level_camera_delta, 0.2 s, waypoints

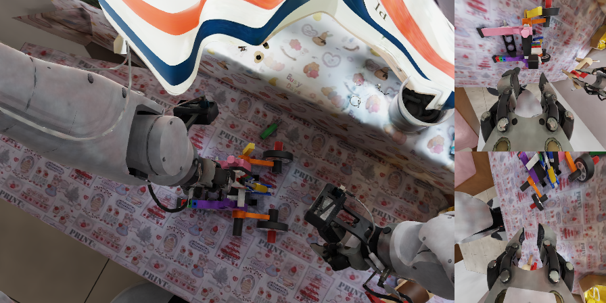R 160 877 45, -58 80 11, 58 32 75, 26. L -20 854 142, 36 93 -5, 92 -36 -14, 36. Camera 1030, 0 97 23, 100 0 0

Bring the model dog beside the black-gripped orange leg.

R520499488510471487503 L461485493509530497500
